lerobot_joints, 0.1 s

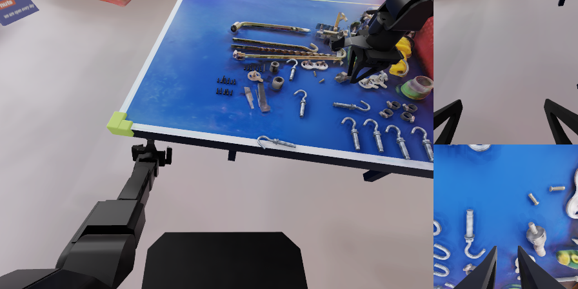R joints -89 43 106 -60 -63 64 53, 626 -333 58, 1 0 -100, 100 -9 1, 25. L joints 15 -6 -1 40 -3 2 1, 606 282 -289, 83 11 -55, 1 -98 -18, 99. Torso joints 151. Base. Camera 219 25 407, 50 0 -87, 0 -100 0
{"right_j1.pos": -88.9, "right_j2.pos": 43.2, "right_j3.pos": 105.7, "right_j4.pos": -60.2, "right_j5.pos": -63.4, "right_j6.pos": 63.9, "right_j7.pos": 53.0, "right_grip.pos": 25, "left_j1.pos": 14.9, "left_j2.pos": -6.1, "left_j3.pos": -0.8, "left_j4.pos": 40.1, "left_j5.pos": -3.4, "left_j6.pos": 2.2, "left_j7.pos": 1.0, "left_grip.pos": 99, "t1.pos": 150.5, "forward.pos": 0.0, "left.pos": 0.0, "turn_left.pos": 0.0}

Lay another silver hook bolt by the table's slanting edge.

{"right_j1.pos": -90.2, "right_j2.pos": 46.6, "right_j3.pos": 108.1, "right_j4.pos": -68.7, "right_j5.pos": -69.8, "right_j6.pos": 55.3, "right_j7.pos": 58.6, "right_grip.pos": 26, "left_j1.pos": 14.9, "left_j2.pos": -6.1, "left_j3.pos": -0.8, "left_j4.pos": 40.1, "left_j5.pos": -3.4, "left_j6.pos": 2.2, "left_j7.pos": 1.0, "left_grip.pos": 99, "t1.pos": 150.5, "forward.pos": 0.0, "left.pos": 0.0, "turn_left.pos": 0.0}
